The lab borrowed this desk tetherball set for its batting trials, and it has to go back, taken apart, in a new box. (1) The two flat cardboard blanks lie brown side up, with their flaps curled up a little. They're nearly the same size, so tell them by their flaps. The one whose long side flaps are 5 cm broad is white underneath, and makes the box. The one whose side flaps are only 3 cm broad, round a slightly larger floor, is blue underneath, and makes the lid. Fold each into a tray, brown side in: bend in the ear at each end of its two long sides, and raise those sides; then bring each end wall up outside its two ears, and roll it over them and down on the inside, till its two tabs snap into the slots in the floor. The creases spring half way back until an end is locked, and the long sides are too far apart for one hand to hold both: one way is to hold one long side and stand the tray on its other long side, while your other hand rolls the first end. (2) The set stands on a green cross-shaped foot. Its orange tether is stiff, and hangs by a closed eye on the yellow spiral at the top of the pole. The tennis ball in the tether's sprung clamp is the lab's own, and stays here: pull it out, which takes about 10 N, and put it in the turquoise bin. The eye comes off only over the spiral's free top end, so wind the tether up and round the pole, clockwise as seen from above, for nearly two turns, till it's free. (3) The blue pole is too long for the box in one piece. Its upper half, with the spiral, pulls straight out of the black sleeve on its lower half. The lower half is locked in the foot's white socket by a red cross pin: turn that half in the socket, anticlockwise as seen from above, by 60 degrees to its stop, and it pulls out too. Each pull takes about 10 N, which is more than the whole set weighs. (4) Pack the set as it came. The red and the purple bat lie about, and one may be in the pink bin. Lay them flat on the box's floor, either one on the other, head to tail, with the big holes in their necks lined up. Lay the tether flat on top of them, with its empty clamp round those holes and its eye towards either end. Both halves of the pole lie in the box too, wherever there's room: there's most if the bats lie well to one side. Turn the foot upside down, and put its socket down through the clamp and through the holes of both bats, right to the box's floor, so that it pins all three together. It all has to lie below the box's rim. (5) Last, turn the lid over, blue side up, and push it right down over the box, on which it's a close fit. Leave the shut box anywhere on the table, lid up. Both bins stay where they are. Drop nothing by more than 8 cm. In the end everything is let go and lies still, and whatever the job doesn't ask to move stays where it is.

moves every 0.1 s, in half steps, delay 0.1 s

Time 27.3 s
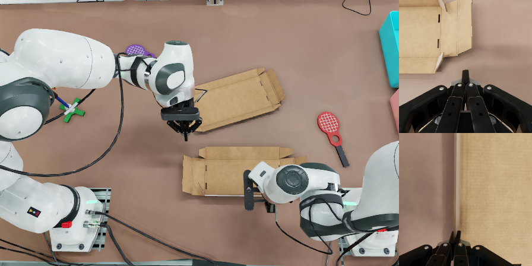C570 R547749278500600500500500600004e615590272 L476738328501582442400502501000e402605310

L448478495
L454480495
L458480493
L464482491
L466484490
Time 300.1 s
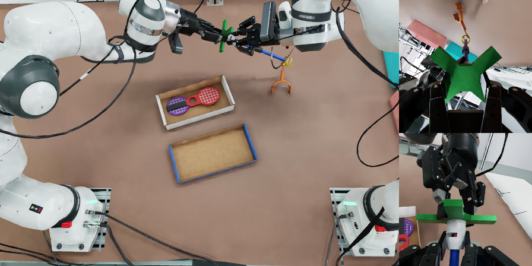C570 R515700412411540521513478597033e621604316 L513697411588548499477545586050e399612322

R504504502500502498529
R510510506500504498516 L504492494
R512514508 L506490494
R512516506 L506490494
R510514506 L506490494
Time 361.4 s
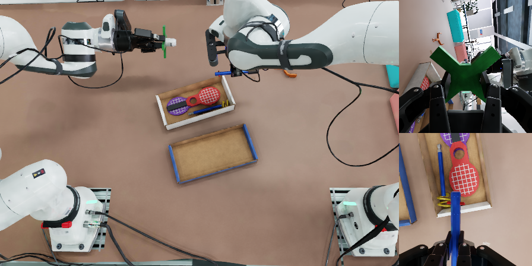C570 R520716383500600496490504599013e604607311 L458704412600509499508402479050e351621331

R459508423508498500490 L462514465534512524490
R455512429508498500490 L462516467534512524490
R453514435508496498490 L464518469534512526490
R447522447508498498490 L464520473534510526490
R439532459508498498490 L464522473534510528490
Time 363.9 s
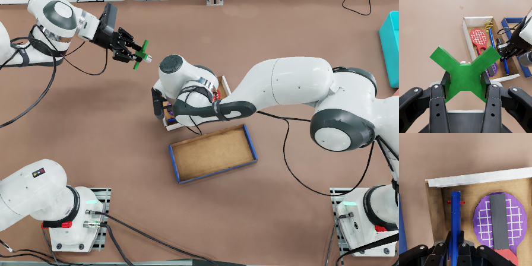C570 R473753356500600494481505598013e574641315 L435709401572569492504485401050e365598308

R494496514512502500490 L450516487538538535490
R496496514512502500490 L450516489538540535490
R498498510510502500490 L450514489536542535490
R500498506 L450512491534542534490
R504498504 L450512491532544532490
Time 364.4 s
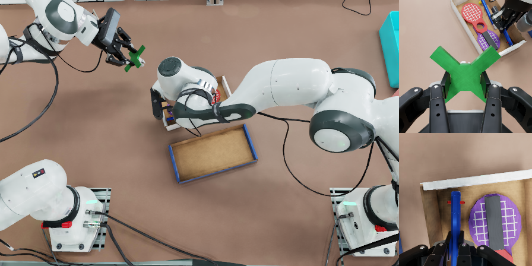C570 R471753358500600499482501598013e574641314 L429711398558581492481504402050e369595303

R506500502 L450510493530546532490
R506500500 L450510493530548532490
R506498498 L450510493528548532490
R504498496 L452508493526548532490
R504498496 L452508495524550532490
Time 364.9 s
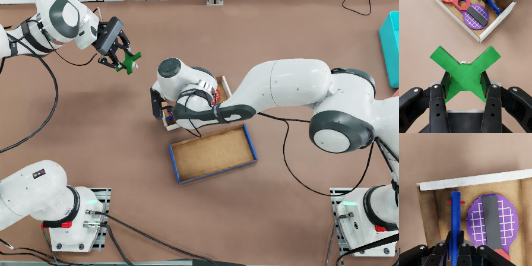C570 R471753359500600500483500598013e574641314 L423713396541591490452513413050e372594300

R504498498 L452506495522550530490
R504496498 L452504495522550530490
R504496498 L452504493520552530490
R504496500 L452502493520552532490
R502496500 L454500493518550530490
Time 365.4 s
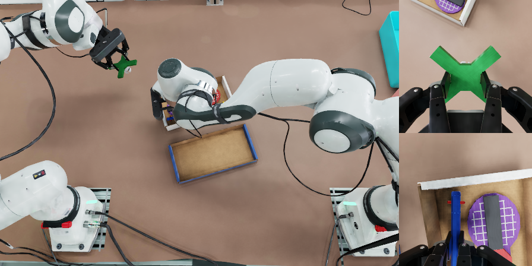C570 R472753358500600500483500598013e574641314 L417714394524597491427511433050e374593298

L458498495518544528490
L462498495516540524490
L464498497516536522490
L464498499516536522490
L466498502516536522490
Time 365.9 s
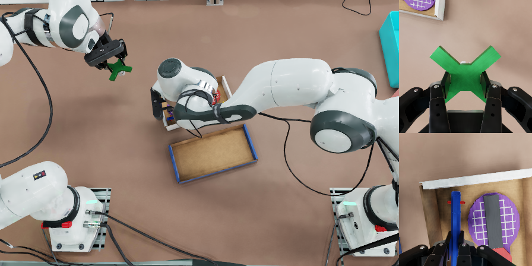C570 R472753358500600500483500598013e574640314 L412715392510599492412505453050e376592295

L472496506516530518490
L480496508514520514490
L484494510512514510490
L486494512512510510490
L488494512510508508490
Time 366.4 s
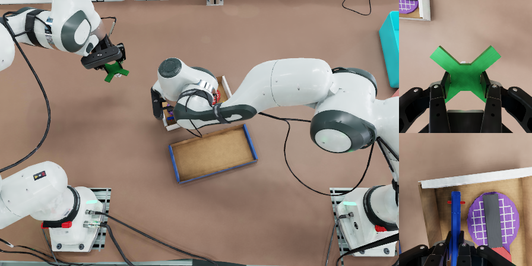C570 R472753358500600500483500598013e574640314 L409715391503600494407501463050e377592293

L488496512510508508490
L492496508508506506490
L494496506506504504490
L496498502
hold
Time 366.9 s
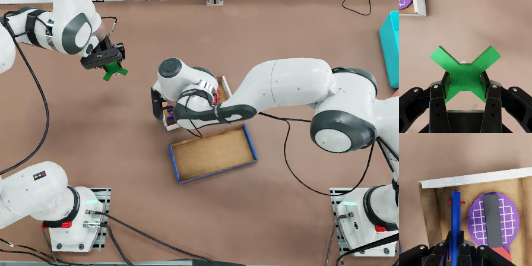C570 R472753358500600500483500598013e574640314 L408715392500600498406499466050e378591292

hold
hold
hold
hold
R500500498498500500515
R500500498498500500515
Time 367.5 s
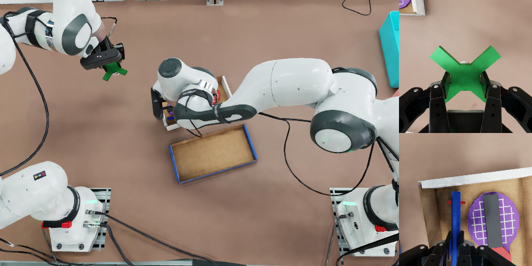C570 R472753358500600500483500598013e574640314 L408715392499600499406499467050e378591291

R500500498498500500515
R500502500498500500506
hold
hold
hold
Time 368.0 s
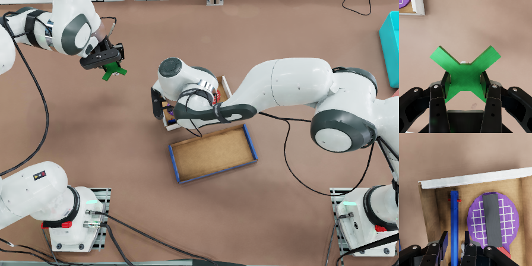C570 R472753358500600500483500599028e574639314 L407715392499600499406499467050e378591291

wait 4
R500452500
R500404502
R536384521500502500500
R571380541502504500500
R597414547500506500500
R611452544498506498500
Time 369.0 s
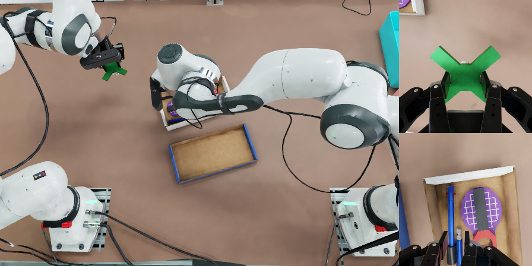C570 R475739363499600501485499599028e578634315 L407715392499600499406499467050e378591291

R612480534496506498500
R584492517496506500500
R574494515498506504500
R574492517498506504500
R582488523498506504500
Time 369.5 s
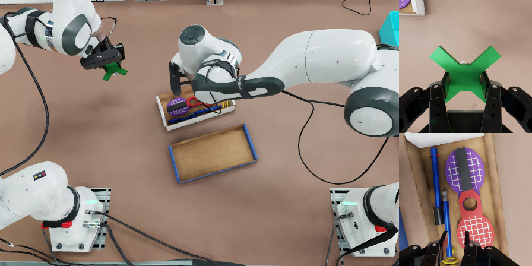C570 R492736373502600500489500599028e588624317 L408715392500600499406499467050e378591292

R572486519498506504500
R576484523498506504500
R578484525500508506500
R584486531500508506500
R572488523500506504500
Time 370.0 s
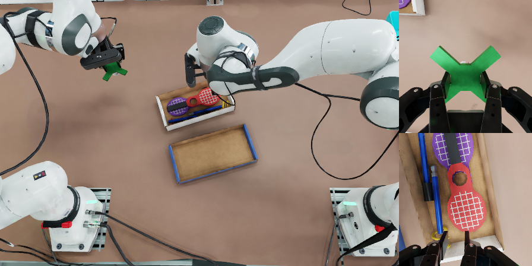C570 R505735379502600500492500600028e594619319 L408715392500600499406499467050e378591292

R576488525500506504500
R578490527500508504500
R584492533500508504500
R572490527500508504500
R574492529500508506500
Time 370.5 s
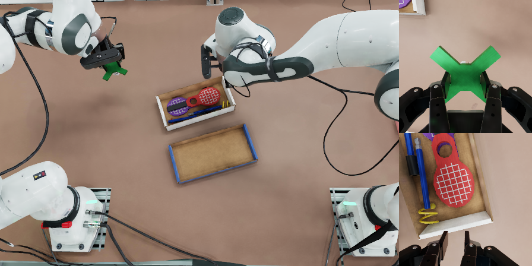C570 R518736387502600499496501600028e601616320 L408715392500600499406499467050e378591292

R576492531500508506500
R584494535500508506500
R572494527502508504500
R574494529502508504500
R576496529502508504500
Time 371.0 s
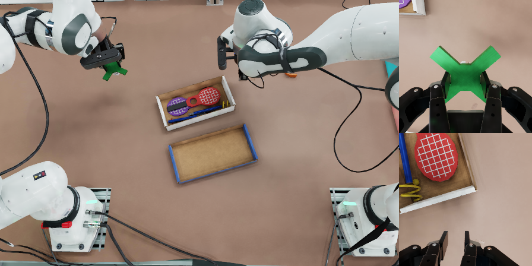C570 R532737394502600499500501600028e606614321 L408715392500600499406499467050e378591292

R582496533502508504500
R570496527500508506500
R572496529500508506500
R574498531502508506500
R581500537502508504500
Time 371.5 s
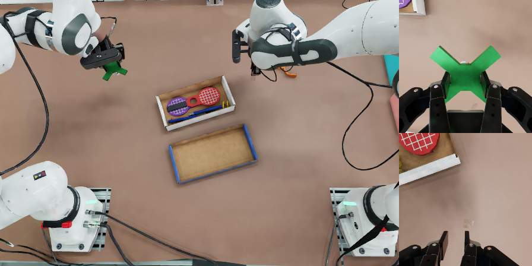C570 R545739402502600499504501600028e611613323 L408715392500600499406499467050e378591292

R568498529502508504500
R570498529502508504500
R570498533502508506500
R577502537502510506500
R566500531502508506500
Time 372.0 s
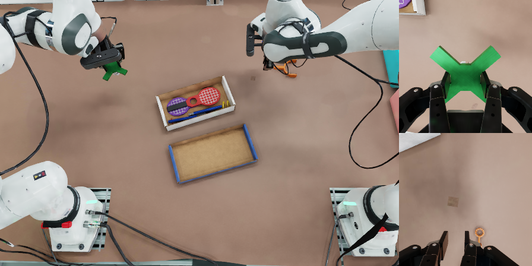C570 R558741409502600499508501600028e615613324 L408715392500600499406499467050e378591292

R568506533502508504500
R568512535502508504500
R564514535502508506500
R542528525502506506500
R522538514502504506500
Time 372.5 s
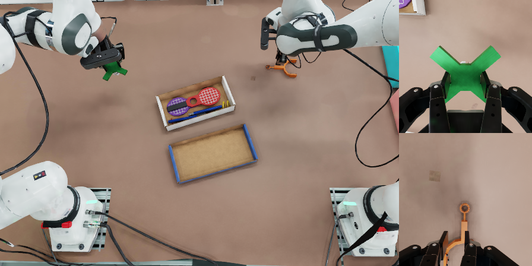C570 R572742415503600499512501599028e619614326 L408715392500600499406499467050e378591292

R504550506502504506500
R496554502
R498544504
R500536506
R502528508
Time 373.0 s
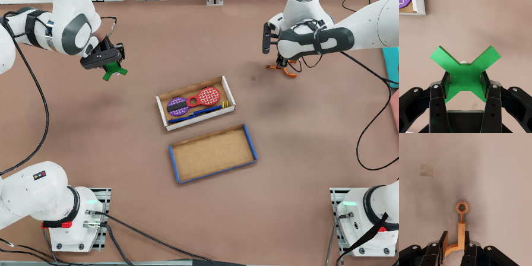C570 R573751415501600498512502599028e620617330 L408715392500600499406499467050e378591292

R504524510
R504522512
R504520512
R504520512
R504520512
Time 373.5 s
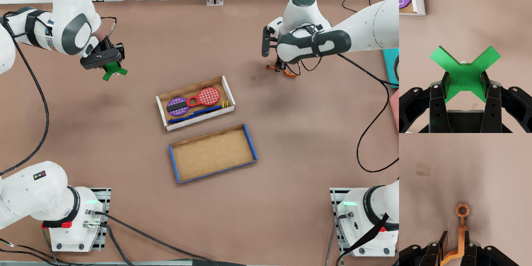C570 R573755415500600498513502599028e620619331 L408715392500600499406499467050e378591292

R504520512
R504514512
R504508514
R504504516
R504500516
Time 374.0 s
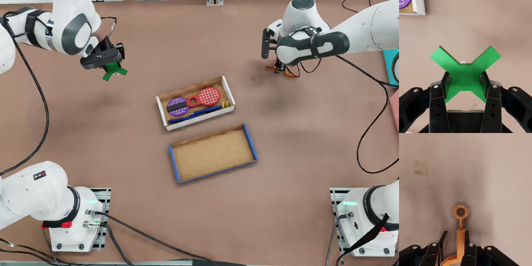C570 R573758415499600497513503599028e619620332 L408715392500600499406499467050e378591292

R504500516
R502500512
R500500508
R498500504
hold
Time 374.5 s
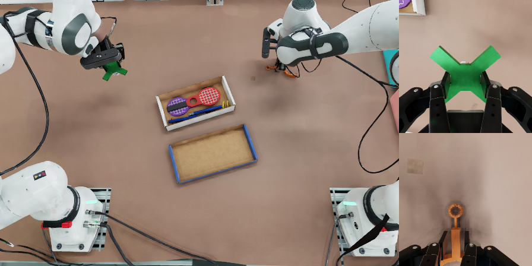C570 R573758417500600500513500599028e619620332 L408715392500600499406499467050e378591292

hold
hold
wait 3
R498502498498500500472
R498502498498500500472
R498500498498500500474
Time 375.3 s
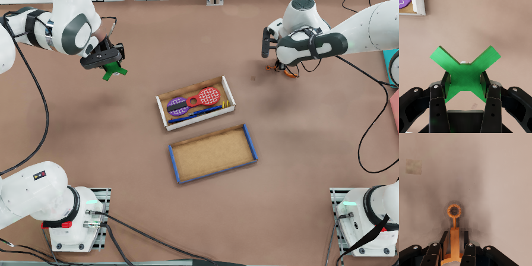C570 R573758417500600500513500599019e618620332 L408715392500600499406499467050e378591292

R498500498498500500487
R498500496498500500488
R500500496498500500488
hold
hold
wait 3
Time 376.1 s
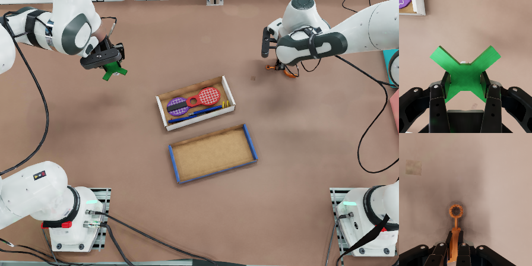C570 R573758417500600499514501599012e618620332 L408715392500600499406499467050e378591292

hold
R498452500
R500404500
R488374494502510500490
R482356486502522500490
R474384476502538500490
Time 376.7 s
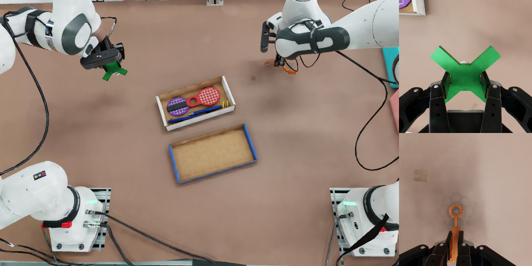C570 R571749417500600498516502599012e618618330 L408715392500600499406499467050e378591292

R468420468502548498490
R462458465502552498490
R461482463502554498490
R464492465502554496490
R468490470502556496490
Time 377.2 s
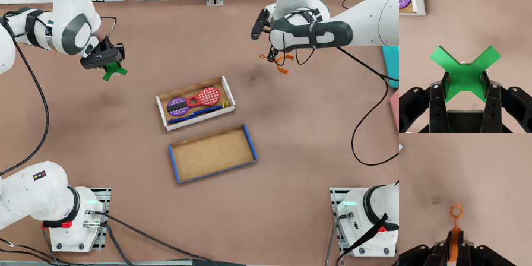C570 R561737413499600498545502589012e616612324 L408715392500600499406499467050e378591292

R468488474502556496490
R466486476502556498490
R466484478502556498490
R464482479504556498490
R464482481504556496490
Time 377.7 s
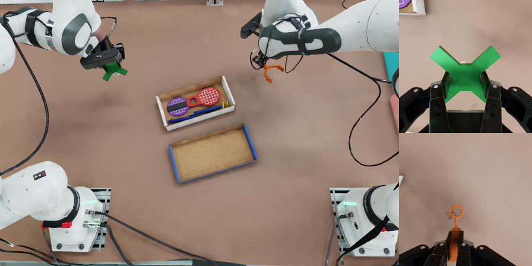C570 R552737407499600498573502568012e611612322 L408715392500600499406499467050e378591292

R462482481504556496490
R460482481502556498490
R460484483502556498490
R462486485502558498490
R462490487504558498490
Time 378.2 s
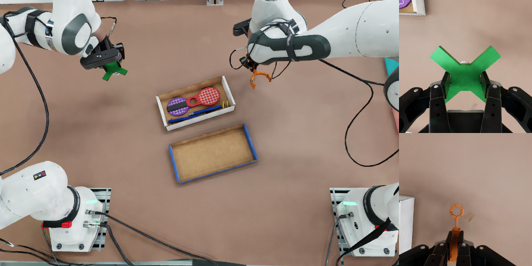C570 R542736401499600498593502538012e606612319 L408715392500600499406499467050e378591292

R460492487504556498490
R458494487502556498490
R456496489502556498490
R456498491502556498490
R456500493502556498490
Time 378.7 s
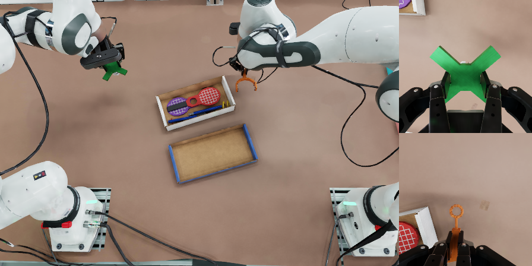C570 R532735396499600498600501503012e601613317 L408715392500600499406499467050e378591292

R456500491502556498490
R456500491502558498490
R456500493504558498490
R454500493504556498490
R454500493504556498490
